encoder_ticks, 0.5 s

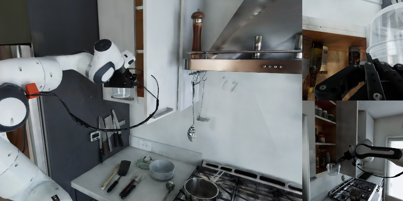R joints -5 -31 11 -120 30 144 -30, 563 126 672, 78 30 -55, -37 93 -1, 5. Camera -243 -602 822, 79 57 -23, 58 -81 0
1996,1698,2174,683,2390,3691,1702,5

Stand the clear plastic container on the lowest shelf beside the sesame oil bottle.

1974,1733,2194,717,2386,3675,1714,0
